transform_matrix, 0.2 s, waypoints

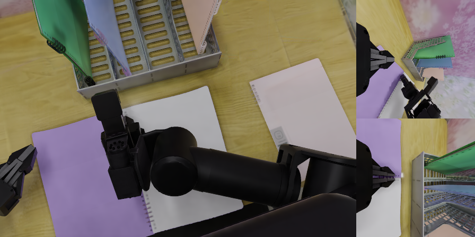R 338 102 32, 56 0 -83, -1 -100 0, 7. L 315 292 109, 63 -68 -37, -73 -68 0, 0. Camera 154 27 839, 20 -6 -98, -28 -96 0
right matrix: 0.829 -0.007 0.559 0.338 -0.005 -1.000 -0.005 0.102 0.559 0.001 -0.829 0.032; gripper: 0.007
left matrix: 0.256 -0.730 0.633 0.315 -0.273 -0.683 -0.677 0.292 0.927 0.000 -0.374 0.109; gripper: 0.000

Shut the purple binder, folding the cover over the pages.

right matrix: 0.840 -0.001 0.543 0.336 -0.002 -1.000 0.000 0.089 0.543 -0.001 -0.840 0.062; gripper: 0.000
left matrix: 0.251 -0.735 0.630 0.315 -0.276 -0.678 -0.681 0.292 0.928 -0.004 -0.373 0.109
